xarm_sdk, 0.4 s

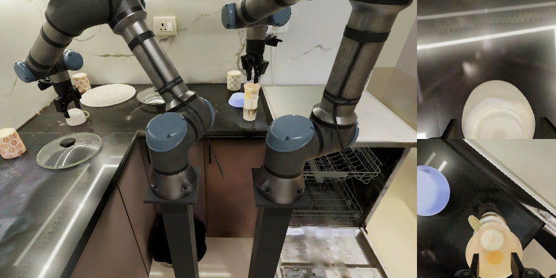R 451 -111 192, 0 0 -100, -76 -65 0, 38. L 403 725 41, 0 1 -100, 100 -8 0, 87. Camera -560 5 579, 82 7 -57, 7 -100 -3
right.set_servo_cartesian([450.8, -110.8, 192.0, 180.0, 0.1, -49.6])
right.set_gripper_position(371)
left.set_servo_cartesian([402.7, 725.3, 41.5, -179.9, -0.6, 85.4])
left.set_gripper_position(845)

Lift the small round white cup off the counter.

right.set_servo_cartesian([450.9, -110.9, 192.2, 180.0, 0.1, -49.6])
right.set_gripper_position(369)
left.set_servo_cartesian([402.7, 724.0, 32.4, -179.8, -0.3, 85.4])
left.set_gripper_position(849)
